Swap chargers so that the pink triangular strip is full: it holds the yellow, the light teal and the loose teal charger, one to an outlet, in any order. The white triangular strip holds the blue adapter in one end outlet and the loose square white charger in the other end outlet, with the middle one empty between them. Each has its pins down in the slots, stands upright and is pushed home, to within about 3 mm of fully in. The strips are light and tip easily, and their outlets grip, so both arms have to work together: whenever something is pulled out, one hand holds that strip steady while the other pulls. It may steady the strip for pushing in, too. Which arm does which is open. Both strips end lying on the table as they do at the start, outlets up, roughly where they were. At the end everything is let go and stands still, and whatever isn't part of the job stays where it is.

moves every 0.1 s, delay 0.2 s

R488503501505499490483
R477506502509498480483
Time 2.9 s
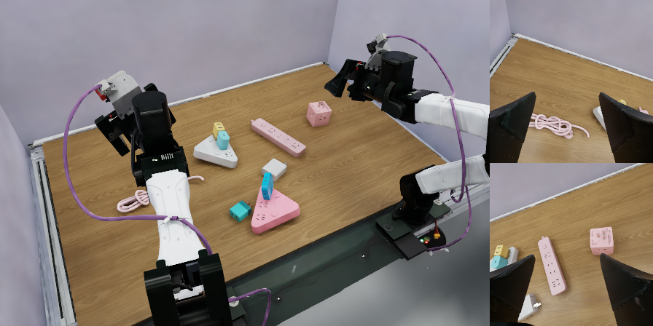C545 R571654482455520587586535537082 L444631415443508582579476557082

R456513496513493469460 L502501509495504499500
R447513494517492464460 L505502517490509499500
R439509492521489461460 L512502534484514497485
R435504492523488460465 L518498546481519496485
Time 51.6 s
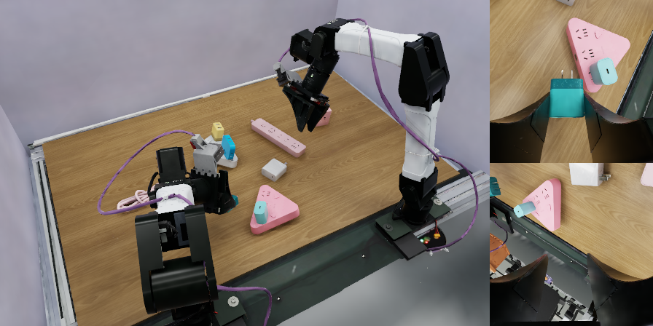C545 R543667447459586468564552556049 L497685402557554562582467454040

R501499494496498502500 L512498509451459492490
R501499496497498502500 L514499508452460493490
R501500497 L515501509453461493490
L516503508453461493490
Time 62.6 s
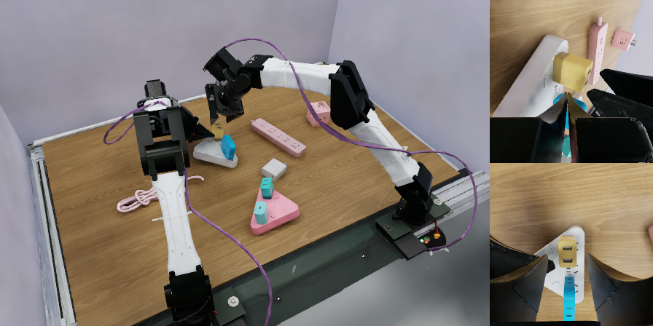C545 R484685480461578549590520539049 L480691473557561555552421533000

R501503499
R501504499
R501504500
R498507499499500501500 L499507500501500500500
R495509498499500502500 L500515499502501500500
R494517497 L499520499
R493524497 L498525497
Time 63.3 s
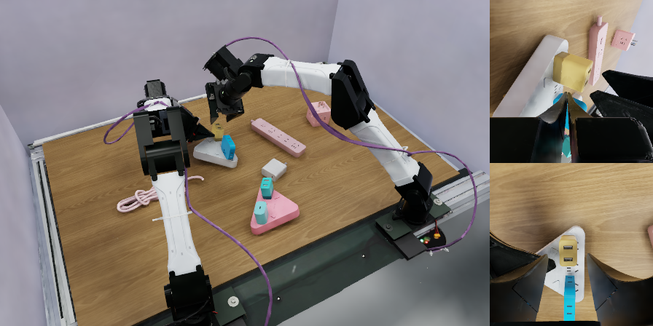C545 R484685480461578549590521539049 L480691473557561555552421533000

R492525497500500501500 L497525497
R492521497 L497526497
R491513499 L498526496
R493513499 L499527496
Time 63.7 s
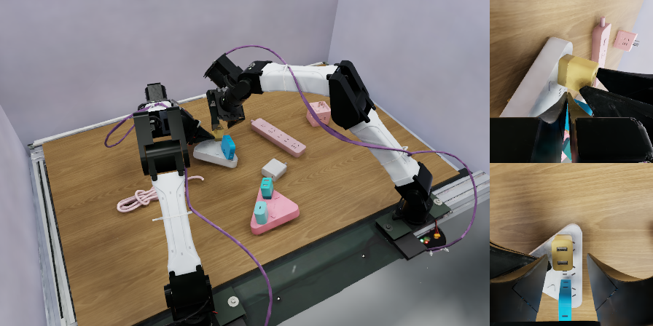C545 R485690479462579548590520538049 L480694473557560556552421532000

R496511500 L499524496
R496507500 L499519497
R497507500 L499517496
R498507500 L499517496
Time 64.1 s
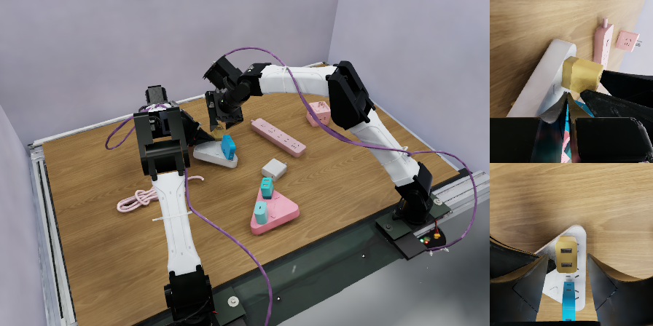C545 R483691479461578549590521539049 L480695473557560556553421531000

R498508499 L499517496
R498508499 L499517496
R498508499 L499517496
R498508499 L499517496
R499508499 L499516496
R500508500 L499513496
R500508500 L498507498
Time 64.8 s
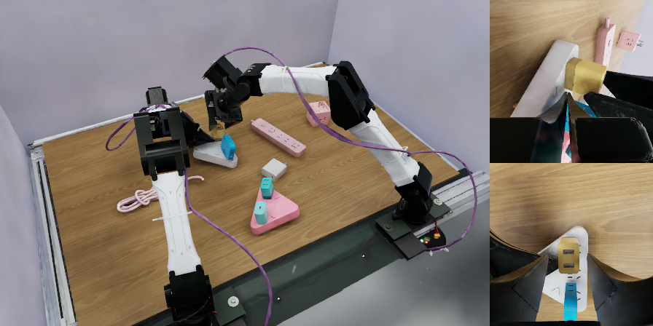C545 R483691479460577549590522539049 L480697472557560556553421530000

R501507501 L497507498
R500506501 L497506498
R501506501 L497506498498498501500
R501506500 L497506498498498501500
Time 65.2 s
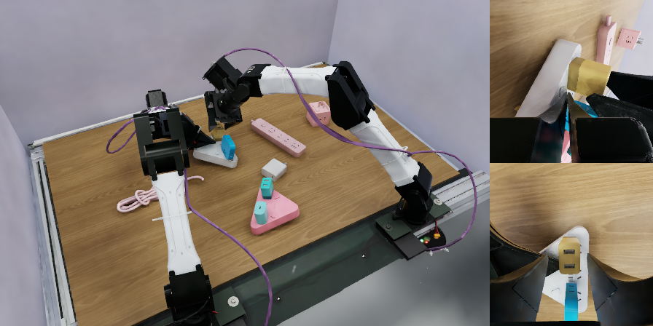C545 R483691479460577549590522539049 L481698472559558556551419529000

R501506500 L497506498498498501500
R501505500 L497506498497498502500
R501504500 L497506498497498502500
L498505498497498502500
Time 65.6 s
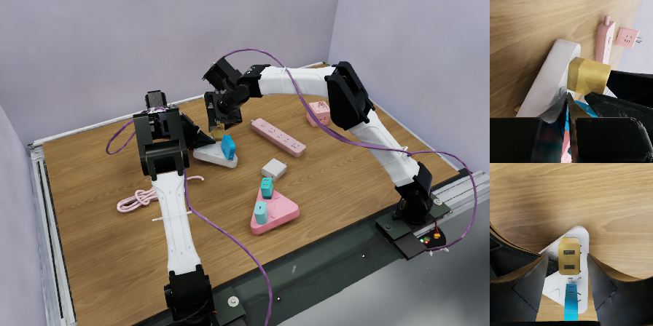C545 R483692479460577549590522539049 L481698472560557556551419528000

L498505498497498502500
L498505498497498502500
L498505498497498502500
R500499501500500500464 L497510496495498503500
R500499501500500500464 L495514494493497504500
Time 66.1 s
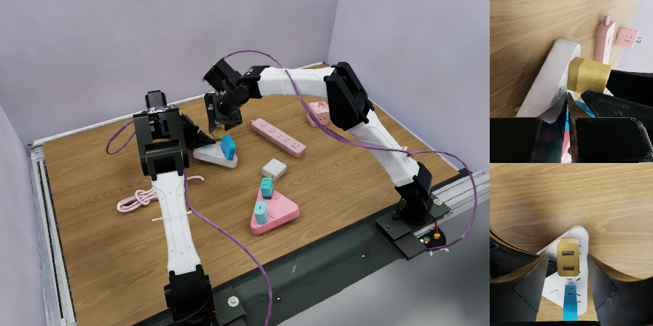C545 R483693479460578549590522539049 L481698472560557556551418528000

R500499501500500500474 L494522491491496505500
R500498500500499500488 L493529489489496506500
R499498500500499500488 L491536486487496507500
R500499500500499500488 L490541484485495508500
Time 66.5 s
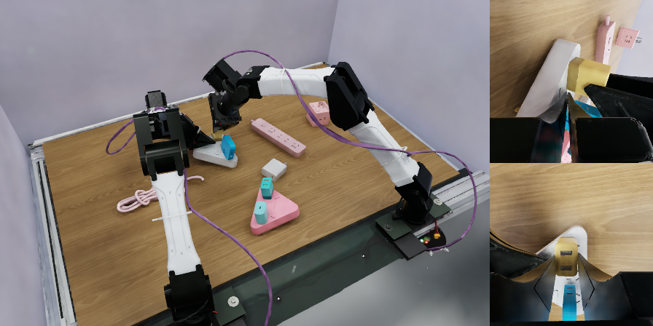C545 R483693479461578549590521538025 L481698472560557556551419528000

R499494502501500501490 L489546482484495509500
R498488503501500502490 L488550480483495509500
R497483505502500503490 L488550480483495509500
R497477506503500504490 L488550480483495509500
R497473507503501505490 L489550480483495509500
R497468508504501505490 L489550480483495509500
R497464508503501505490 L488550480483495509500
R498460507504500505490 L488550480483495509500
R500456507503500505490 L489550481483495509500
R501452506503500505490 L488550481483495509500
R503448505502500504490 L489550481484495510500
R506449504501499503490 L489550481484495510500
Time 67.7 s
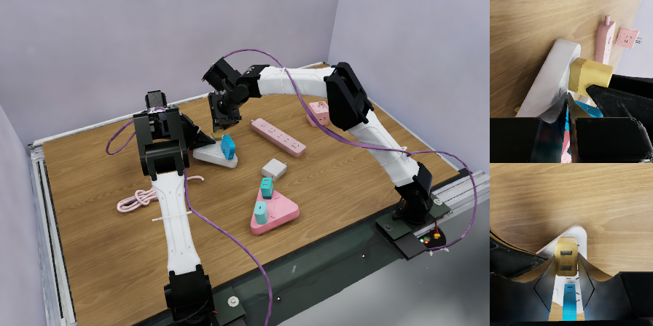C545 R483692479461578549590521538025 L481698472560557556551419529000

R507455501500499502490 L489550481484495510500
R510463499499499500490 L488549481484495510500
R511471499 L488549481484495510500
R509476500 L488549481484495510500
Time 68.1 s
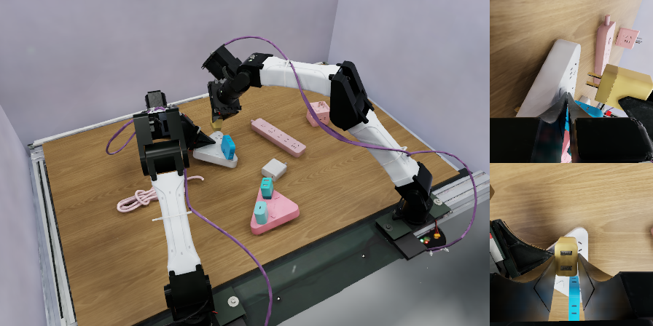C545 R483683480460577550590522538025 L481698472560557556551419529000

R507481501 L489550481484495509500
R505482501 L488550481484495510500
R503482502 L488550481484495510500
R502483502 L489550481484495510500
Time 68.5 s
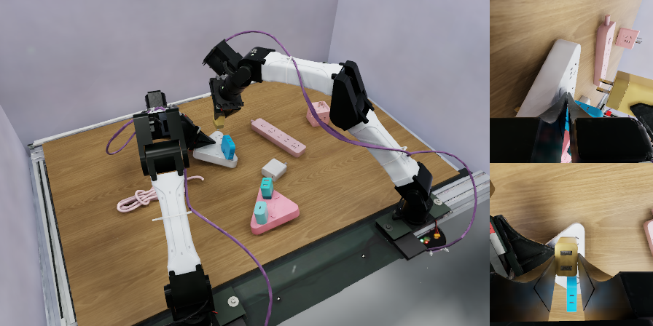C545 R485680479462579549590520538025 L481698472560557556551419529000

R502483502 L488550481484495510500
R502483502 L488550481484495510500
R501483502 L488549481484495510500
R501484502 L489550481484495510500
R500486501 L489550481484495510500
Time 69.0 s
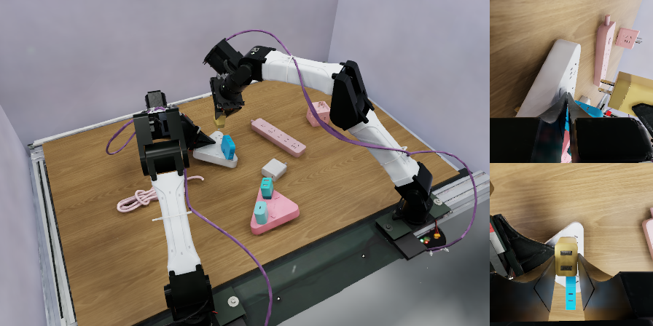C545 R485680480462579548590520538025 L481698472560557556551419529000

R500490499 L488550481484495510500
R500491499 L488549481484495510500
R500491500 L488549481484495510500
R499493500 L488550481484495510500
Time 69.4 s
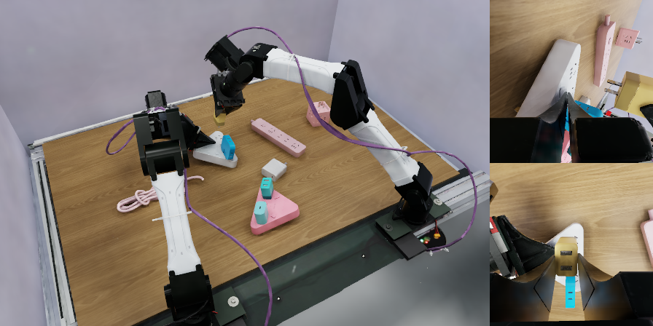C545 R485678480461579548590521539025 L481698472560557556551419529000

R499496500 L488550481484495510500
L488550481484495510500
R500502500 L488550481484495510500
R500503500 L489550481484495510500
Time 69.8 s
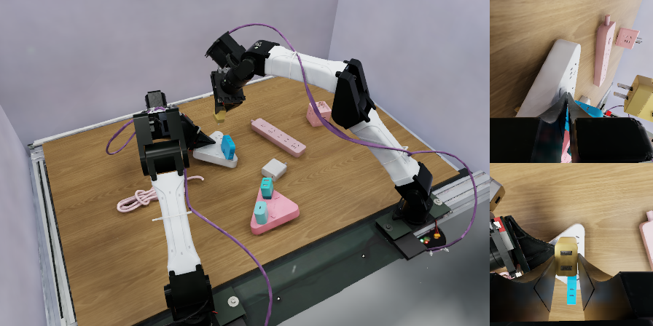C545 R485675480460578549589522539025 L481698472560557556551419529000

R500503500 L488550481484495510500
R500503500 L488550481484495510500
R500503500 L488549481484495510500
R500503500 L489550481484495510500
R500503500 L488550481484495510500
R500503500 L488550481484495510500
R500502500 L488549481484495510500
R500503499 L488550481484495510500
R504493494499493498490 L489550481484495510500
R509485488499486497490 L489550481484495510500
R514472475499474497490 L492528488490497506500
R519459466499464499490 L496507496497498503500
R525455455500455500490 L499487503503500500500
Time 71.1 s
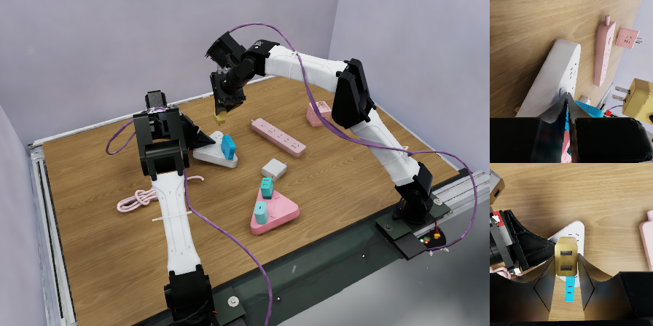C545 R486674478458579545587521545025 L481698472560557556551419529000

R527457448500449500490 L503467510508501497500
R527466443500446499490 L503456507507501497500
R524473440500443499490 L504444504506502497500
R526484438499442498490 L502437493502502496500
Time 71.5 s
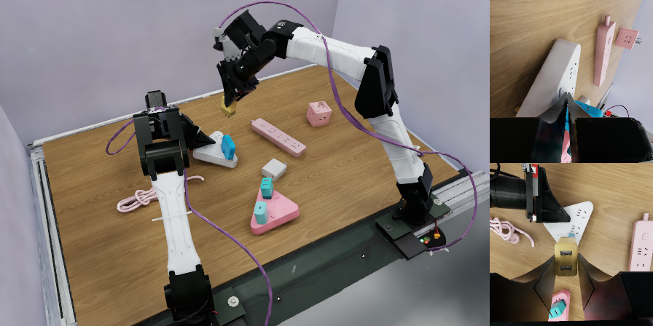C545 R493658467443577528564521574025 L481698472560557556550419529000

R528492436499442497490 L501430482500503495500
R530499437498442497490 L493426463497504493540
R530503437498443497490 L487424448494505491540
R530511438497443498490 L484424435492504488540
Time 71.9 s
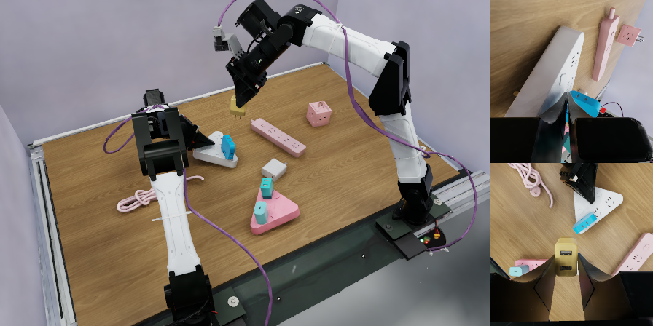C545 R500650452436577498519518596025 L480695468560561551548421537003

R530515437496443498490 L486427426490503484540
R529520436496442500490 L494432431492503482537
R530524436495443499490 L501435440495502482523
R530533438495443499490 L507445464501502485500
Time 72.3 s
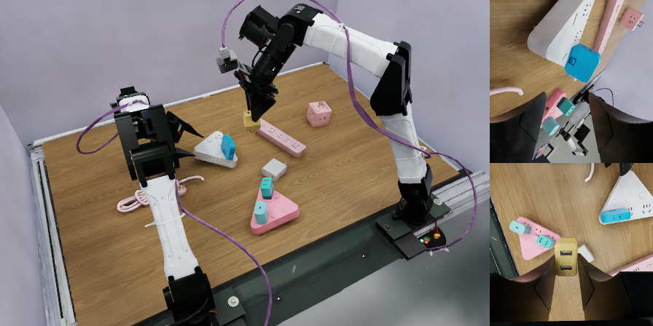C545 R509652438447579469471517594025 L470684450562566543544426551066

R532539439495444497490 L510453482505502489500
R532547440495446496490 L512458496509502491500
R532550443494448495490 L512461502510502493500
R525552450494455496490 L511462504511501493500
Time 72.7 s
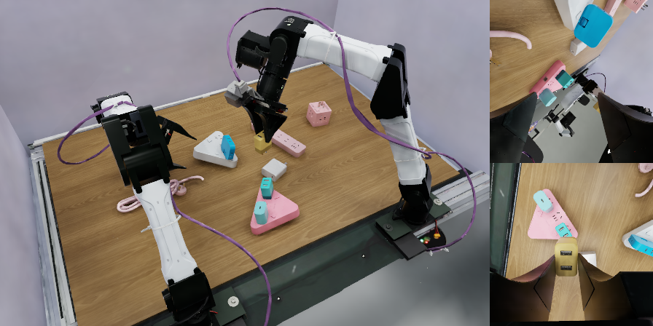C545 R517659423470581449427514567025 L467678438567565536537428559078

R519552457495461497490 L510462505511501494500
R513552469495474496490 L510462506511501494500
R508553479495483495490 L509464505511501494500
R506550489495492494490 L508471505509501495500
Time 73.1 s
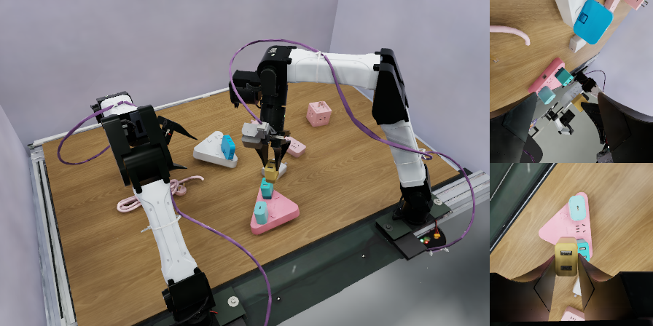C545 R522671409493581441406514530025 L468677437568564536537428558078

R506546494495497493490 L506481505507501496500
R508533494495499492490 L504491505504501497500
R509521494496500492490 L502498503
R510514494496500492490 L500502502
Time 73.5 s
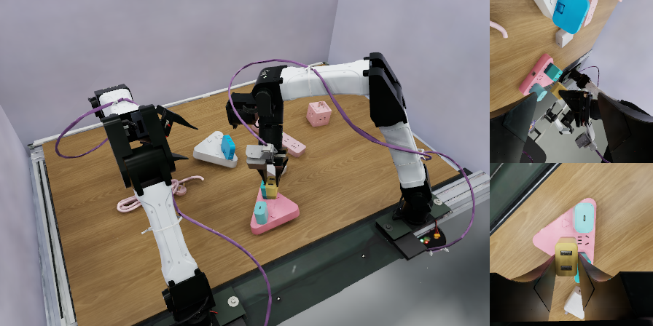C545 R523681407498580440403513520025 L469669438570558541534422552078

R511513493495500492490 L499504501
R511513493495500491490 L499505501
R512513493495500491490 L499505501
R511513493495500491490 L499505501
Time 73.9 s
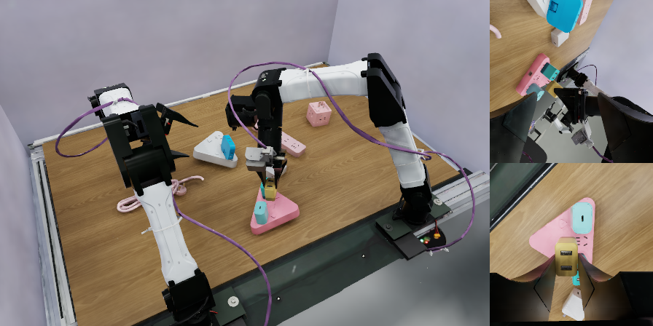C545 R522682407498580440403513520025 L470667438571556542533420551078

R511513493495500491490 L499505500
R511513493495500492490 L499505500
R511509493496500493490 L500505500
R509503494496500495490 L500505500
R504497496497501498490 L500505500
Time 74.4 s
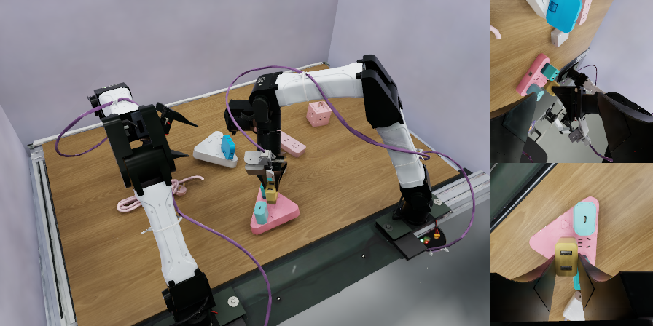C545 R524686407502579439403517520025 L470667438571556542533420550078

R501497497 L500504500
R499498498 L500502500
R499498499
hold
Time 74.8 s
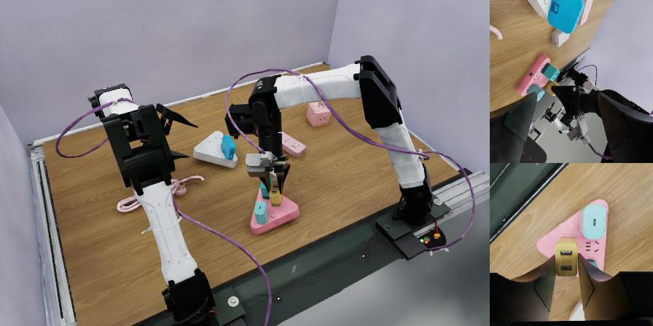C545 R525686406504578437404521519025 L470668438571556541533421551078

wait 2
R498499501498501501490
R497499502494502501490
R495500502495502500490
R493502503497501499490
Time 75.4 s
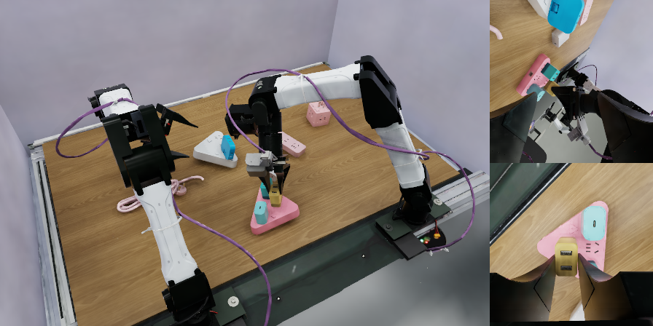C545 R525686405504577436404521519025 L470668438571556541533421551078

R489502503
R486500503
R485499504
R485500504
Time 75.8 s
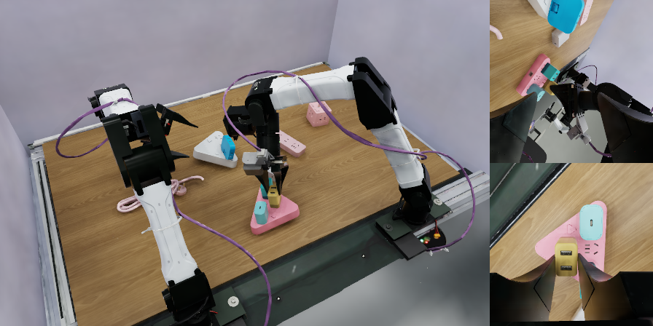C545 R524687406504574433405524521025 L470668438571556541533421551078

R484502504
R484503504501499503490
R487502503501500503490
R490501503501500504490
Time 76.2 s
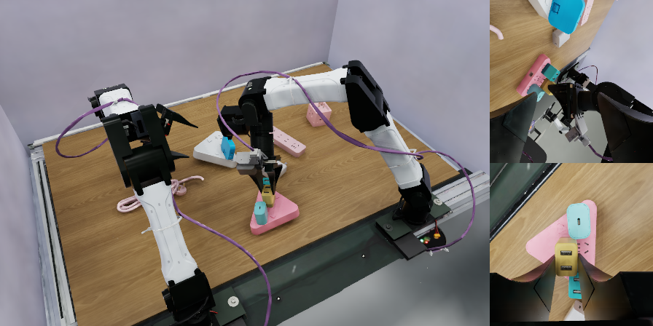C545 R520688407504574433405524521025 L469668438571557541533421551078

R492500503501500503490
R492500503501500503490
R491500502501499503490
R492500502501500504490
R492500502501500503490
R494499502501500503490
